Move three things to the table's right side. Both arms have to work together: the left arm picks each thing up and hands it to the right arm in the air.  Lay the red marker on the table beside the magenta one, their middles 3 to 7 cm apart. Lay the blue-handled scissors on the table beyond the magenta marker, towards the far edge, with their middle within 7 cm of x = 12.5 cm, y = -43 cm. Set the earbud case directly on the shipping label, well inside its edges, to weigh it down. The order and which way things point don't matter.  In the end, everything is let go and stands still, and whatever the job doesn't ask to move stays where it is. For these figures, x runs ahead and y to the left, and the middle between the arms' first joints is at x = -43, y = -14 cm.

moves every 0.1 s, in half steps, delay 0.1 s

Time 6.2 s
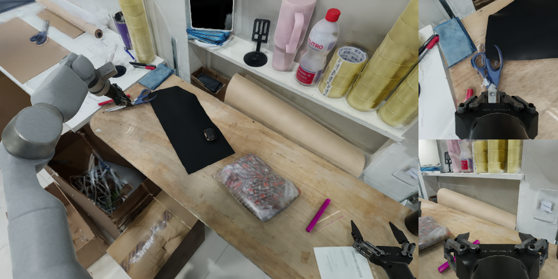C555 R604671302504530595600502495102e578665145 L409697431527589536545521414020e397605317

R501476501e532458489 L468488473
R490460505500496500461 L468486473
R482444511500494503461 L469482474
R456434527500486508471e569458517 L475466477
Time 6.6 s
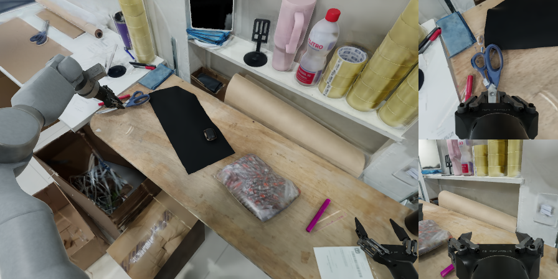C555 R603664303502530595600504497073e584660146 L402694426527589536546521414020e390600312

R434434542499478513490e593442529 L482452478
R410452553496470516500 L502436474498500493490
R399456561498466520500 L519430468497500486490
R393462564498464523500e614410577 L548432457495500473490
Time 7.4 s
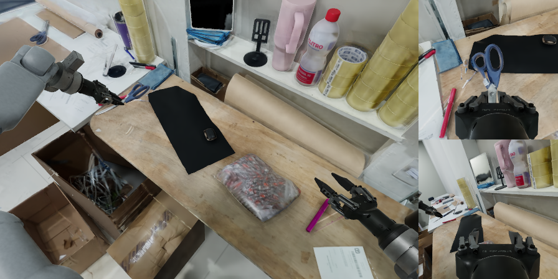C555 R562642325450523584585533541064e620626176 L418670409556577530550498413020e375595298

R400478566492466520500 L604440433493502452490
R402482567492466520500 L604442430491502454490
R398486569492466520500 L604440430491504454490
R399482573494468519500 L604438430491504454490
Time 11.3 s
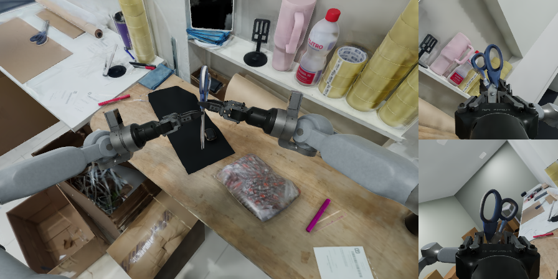C555 R487620365405493530520560577041e600592270 L490625359594474522501438422022e361610282

L500500500500500500521
L500500500500500500507
hold
hold
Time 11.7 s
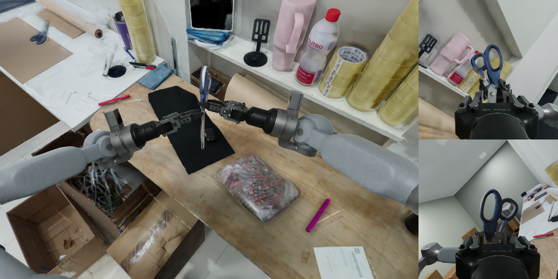C555 R487620364405493530520560577041e600592269 L490625359594474522501438422042e360611281

hold
R508500497 L489504498
R518502495 L477506495
R546514489500498492490 L453516497499498504492
R567528484499498483490 L435524499500498508492
R591538484499498472490 L420532521504498520493
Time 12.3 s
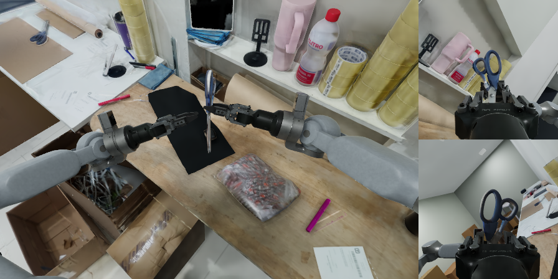C555 R495624362404499529523559577041e603591266 L483627357595477522503438422037e357613276

R603550481497496462490 L416538540505498530500
R613554485499496458490 L410536564508496538500
R614556486500494456490 L413542575510496545500
R613558488498494455490 L412540582511496546500
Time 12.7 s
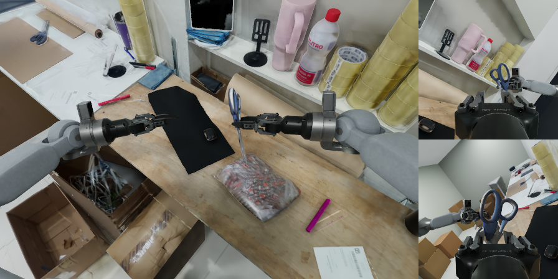C555 R516637356407528523535552578041e606584258 L467637366598503521519445419035e355615272

R613556488498496455490 L414540581511496546500
R613556485501496455490e502474477 L412540579510496548500
R614558483501496455490e498476482 L414540578509498546500
R611556483497496456490 L415540579509498546500
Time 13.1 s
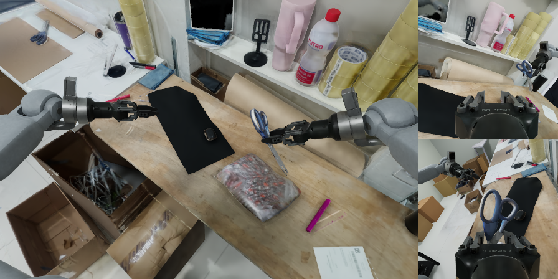C555 R539651352421558519547538580041e606578255 L450647381591535521535461415035e359610278

R610556482498494455490 L412544579510496548500
R608558484498494455490 L412546577510496548500
R608558481498494455490 L412544574507496548500
R608558481498494455490 L412544574507496548500
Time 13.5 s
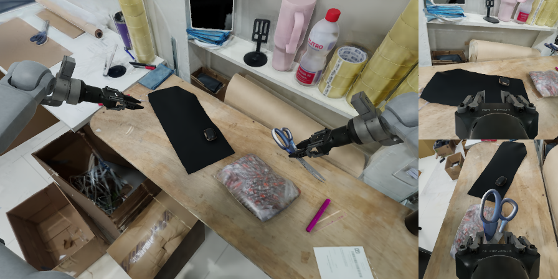C555 R562664348443581514553523581041e603573253 L434657395573563525546481413035e366601288

R608558481498494455490 L412546574510498548500
R607560479498494455490 L412550571509498549500
R603560478497492456490 L412548571509498549500
R583562482497494465490e496502507 L413546572509498549500
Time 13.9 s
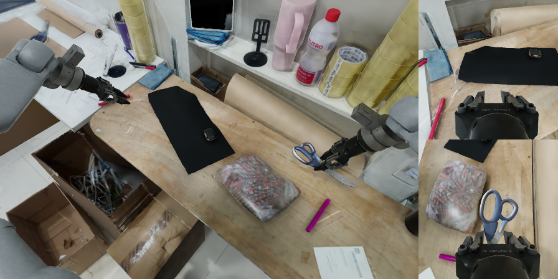C555 R585677344472595511554506584041e601570254 L417666410547583531548505413035e376594298

R565564486498496470490e502512510 L409548571509498549500
R534566488498498485490 L410546570509498549500
R511562491 L410546570509498549500
R505546494 L423550562507498542500
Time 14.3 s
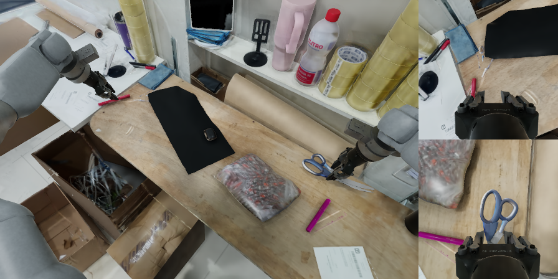C555 R593689342485598511553499585041e601572256 L400676425515592537543527414035e387592308

R504532496 L431554553505498535500
R503514500 L450556538505498524500
R501504499 L468556528503498514500
R501500501 L485542513
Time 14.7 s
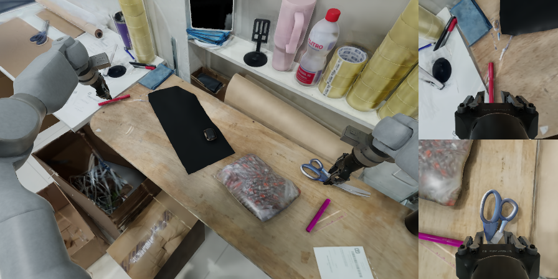C555 R594693341485598510553500585041e601574257 L391688433498592539537537415035e396596315

L495526509
L496508507
L497504503
hold
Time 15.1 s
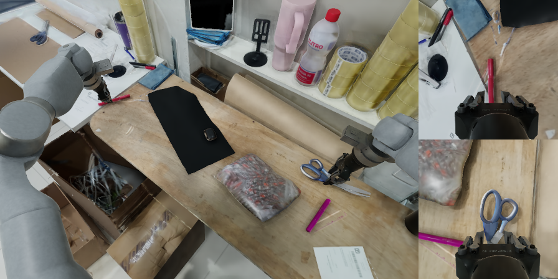C555 R594693341485598510553500585041e601574257 L390691434497592539537538415035e398600317

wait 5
R501506499 L497504503
R501512499 L497510506501498499500
R501510499 L496510504
R501510499499500499490 L496508504499498499500
